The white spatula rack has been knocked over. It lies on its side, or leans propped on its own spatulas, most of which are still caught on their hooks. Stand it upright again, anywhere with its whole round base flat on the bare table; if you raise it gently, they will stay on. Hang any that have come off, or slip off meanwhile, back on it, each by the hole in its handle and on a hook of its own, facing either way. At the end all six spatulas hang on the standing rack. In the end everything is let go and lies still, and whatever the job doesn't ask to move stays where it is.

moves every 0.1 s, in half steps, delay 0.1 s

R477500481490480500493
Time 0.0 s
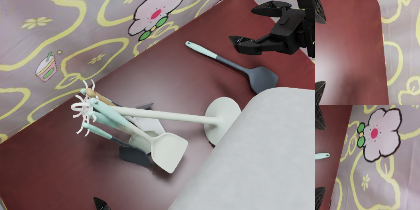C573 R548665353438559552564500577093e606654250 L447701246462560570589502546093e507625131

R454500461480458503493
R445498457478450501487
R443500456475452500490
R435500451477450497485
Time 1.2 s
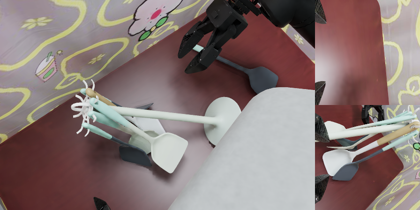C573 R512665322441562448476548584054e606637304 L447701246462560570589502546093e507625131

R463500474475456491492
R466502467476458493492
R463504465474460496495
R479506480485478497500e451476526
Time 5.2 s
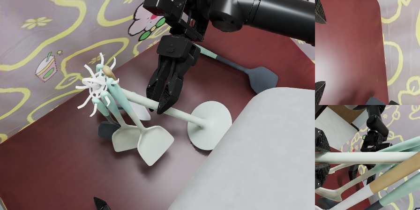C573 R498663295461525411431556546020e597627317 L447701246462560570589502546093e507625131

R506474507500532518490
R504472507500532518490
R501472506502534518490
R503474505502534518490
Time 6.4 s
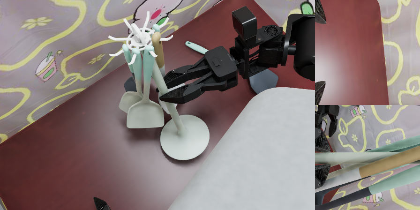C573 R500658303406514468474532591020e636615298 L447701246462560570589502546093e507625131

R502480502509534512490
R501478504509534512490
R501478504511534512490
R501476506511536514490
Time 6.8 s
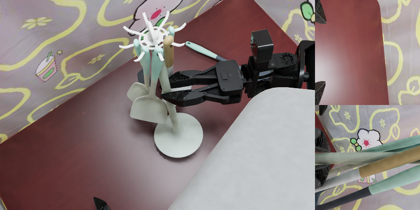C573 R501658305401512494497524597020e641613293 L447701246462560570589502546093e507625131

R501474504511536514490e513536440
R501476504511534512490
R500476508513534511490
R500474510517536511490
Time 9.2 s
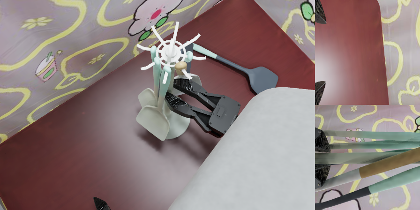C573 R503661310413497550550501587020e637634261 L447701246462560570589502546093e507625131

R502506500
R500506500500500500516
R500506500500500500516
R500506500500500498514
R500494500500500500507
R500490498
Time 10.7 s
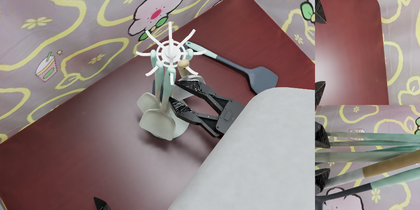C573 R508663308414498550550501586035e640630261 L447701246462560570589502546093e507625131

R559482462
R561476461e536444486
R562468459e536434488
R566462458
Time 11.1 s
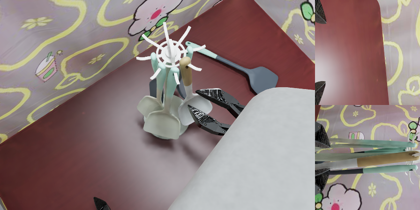C573 R520659301414497550550501586035e647620259 L447701246462560570589502546093e507625131

R541476472
R513492487
R500496498
R498494498
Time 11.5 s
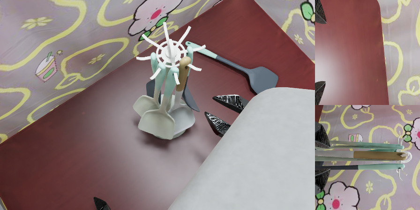C573 R527656297414498550550501586035e651612259 L447701246462560570589502546093e507625131

R498494498
R498494498
R498494498
R498494498
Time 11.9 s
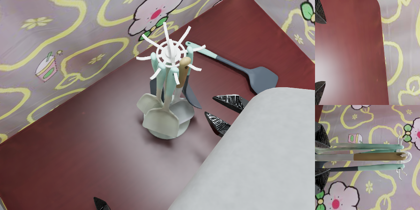C573 R527656297414498550550501586035e651612259 L447701246462560570589502546093e507625131

hold
hold
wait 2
R519528537491504479500
R535556574482508457500
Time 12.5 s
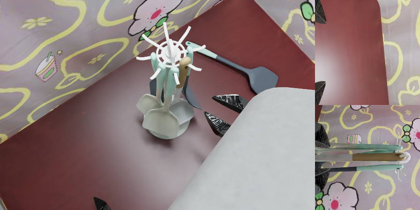C573 R528656298414501551551501586035e651610261 L447701246462560570589502546093e507625131

R540562585478508450500
R534560578477506452500e501416578
R531564579475502454500e499440541
R528562584474502457500
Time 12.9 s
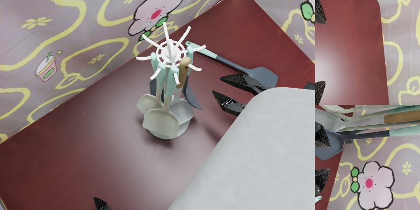C573 R536671315424539552555497583035e653595278 L447701246462560570589502546093e507625131

R523560591474500459505
R515558593475498461505
R512556604474498459505
R511554608474498457500
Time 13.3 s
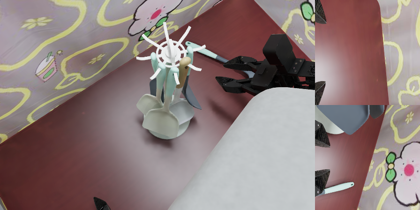C573 R542687331442571539555499584039e648590290 L447701246462560570589502546093e507625131

R504548608477496460500
R503550602475496463500
R502554588478498466500
R500552580483500471500
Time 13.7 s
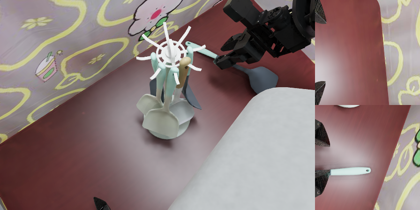C573 R543699349464591521552501585040e631588314 L447701246462560570589502546093e507625131

R504534542492500483500
R504512518
R506504499
R504502501
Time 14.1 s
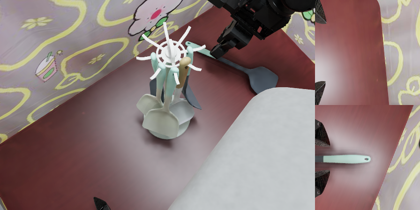C573 R543704356473595516552500586040e618586323 L447701246462560570589502546093e507625131

R504502501
R504502501
R504502501
R504502501
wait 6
R495520503
R489540507
R489548505
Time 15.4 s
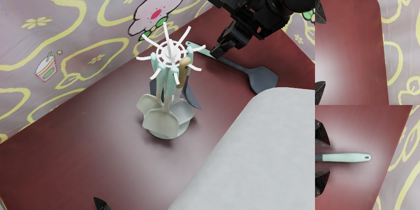C573 R543706357473595517553500585040e617587324 L447701246462560570589502546093e507625131

R490546502
R491538504
R490530502
R491526504
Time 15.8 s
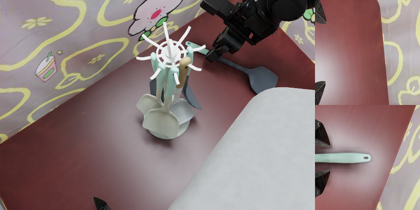C573 R541715358474595516552500585040e611590327 L447701246462560570589502546093e507625131

R490526502
R494516501500500500460
R498506498500500500460
R496500499500500500469
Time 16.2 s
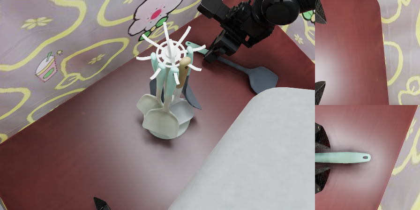C573 R540719359474595516552500585025e608592328 L447701246462560570589502546093e507625131

R496500501500500500483
R496500501500498500483
R496498501500498500482
R496498501
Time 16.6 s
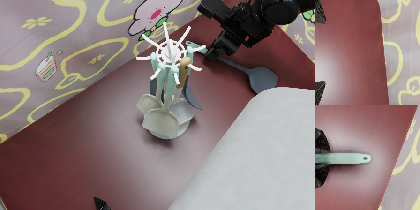C573 R540719358474595516552500585019e609591327 L447701246462560570589502546093e507625131

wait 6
R498470498500498502490
R497440497501494504490
R493418495501486512490
R488414492500480518490
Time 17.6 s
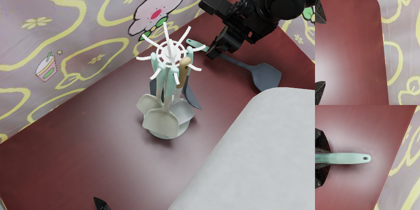C573 R540711358472595515549501587019e613589326 L447701246462560570589502546093e507625131

R489414488501472524490
R486414485500466529490
R490414482498462529490
R486412483499460531490
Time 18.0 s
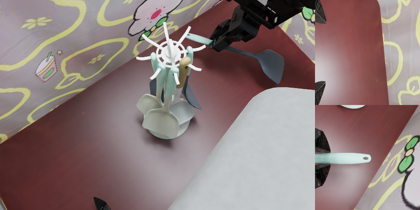C573 R538695355453588506527508596019e626585318 L447701246462560570589502546093e507625131

R486412483499462533490
R488412484497462533490
R491412486497460531490
R493414489497462530490
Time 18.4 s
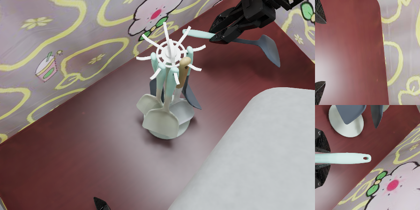C573 R534677350435575487494513599019e634586311 L447701246462560570589502546093e507625131

R493414489497462530490
R493414487497460530490
R493414487495460530490
R493414485493460530490
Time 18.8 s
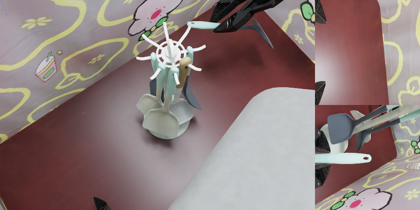C573 R533658346428559463462511592019e633586312 L447701246462560570589502546093e507625131

R494420485492462528490
R494420483492462528490
R491428479493466524490
R487438478494470520490
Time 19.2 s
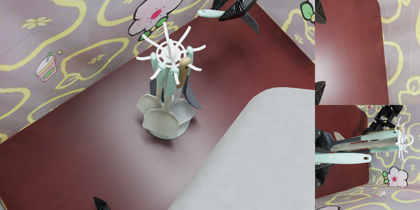C573 R531641342431540440436505577019e625584319 L447701246462560570589502546093e507625131

R483456471495478515490
R478468468496486511490
R489484478497492505490
R495492489
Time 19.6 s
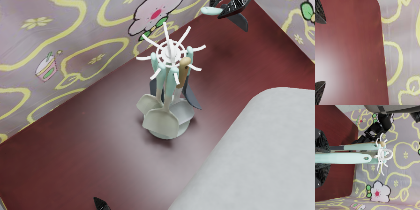C573 R528632336436532430426500567019e621584322 L447701246462560570589502546093e507625131

R500496498
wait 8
R492494492
R486490483500504500490
R481488480
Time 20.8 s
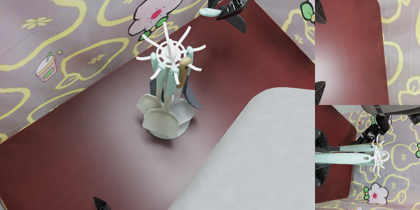C573 R527631335437532429426500567019e621583322 L447701246462560570589502546093e507625131

R483488481500504500490
R484494483
R488500484
R489508486
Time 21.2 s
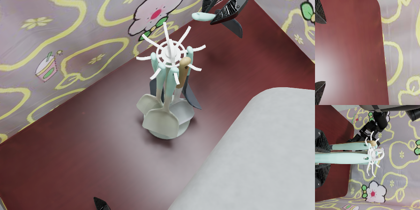C573 R523629331435532431427500568019e623583320 L447701246462560570589502546093e507625131

R491512486
R491514486
R490516484498500502490
R490516484492500508490
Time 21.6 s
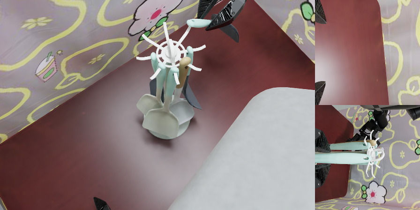C573 R521630328435531431427500569019e623583320 L447701246462560570589502546093e507625131

R490520482486500511490
R488522484482502512490
R488522484480502513490
R494518491487500507490
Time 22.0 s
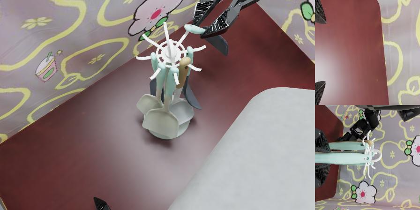C573 R519632325432518429428499569019e620586322 L447701246462560570589502546093e507625131

R494516491491498506490
R490510492490500510490
R491514488488500509490
R496512493493500504490
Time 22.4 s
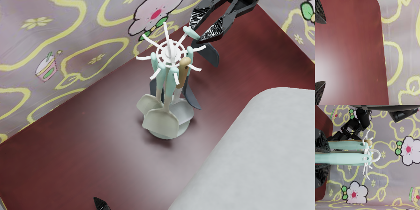C573 R517634323431507428428499569019e617589324 L447701246462560570589502546093e507625131

R496510493495500503490
R494506493493500506490
R493510489491498506490
R492510492492500508490
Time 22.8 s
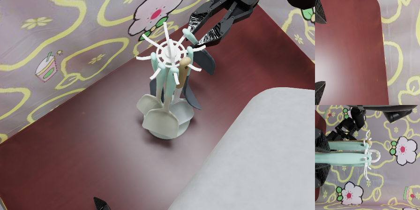C573 R516635322431501428428500569019e614592325 L447701246462560570589502546093e507625131

R495508495493500504490
R499508496
hold
hold
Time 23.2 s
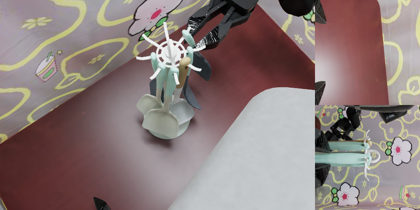C573 R515635321431496428428500569019e613594325 L447701246462560570589502546093e507625131

hold
R498502500502500500518
R498502500502500500518
R500500502500500500516
R500500502500500500507
hold
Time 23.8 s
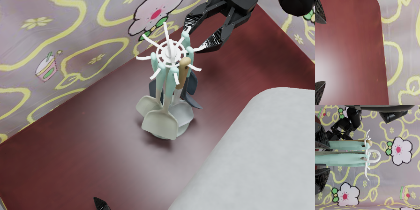C573 R515636321431496428428500569034e612594325 L447701246462560570589502546093e507625131

hold
hold
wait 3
R512502516
R524502533
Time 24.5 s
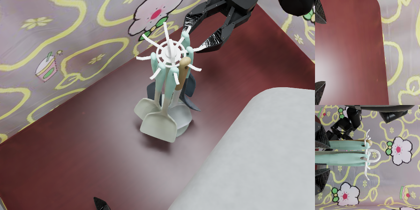C573 R516636321431496427427500569035e612594326 L447701246462560570589502546093e507625131

R532502548
R534502552
R537502555
R538502557
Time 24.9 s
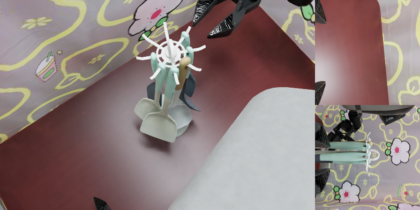C573 R522635330432496427427500568035e611595326 L447701246462560570589502546093e507625131

R522502534
R505502511
hold
hold
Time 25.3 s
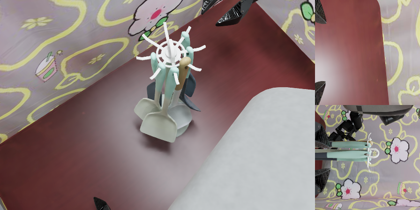C573 R526636336431497428428500569035e610596326 L447701246462560570589502546093e507625131

hold
hold
hold
hold
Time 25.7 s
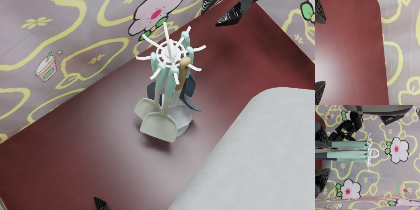C573 R526636336431497428428500569035e610596326 L447701246462560570589502546093e507625131

hold
hold
hold
hold
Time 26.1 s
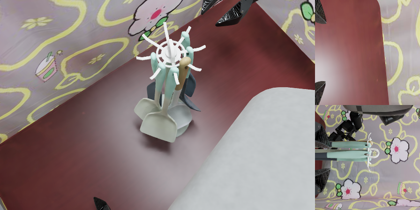C573 R526636336431496428428500569035e610596326 L447701246462560570589502546093e507625131

hold
hold
hold
hold
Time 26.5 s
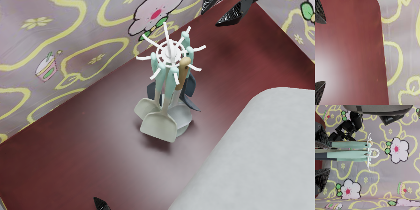C573 R526636336431496428428500569035e610596326 L447701246462560570589502546093e507625131

done
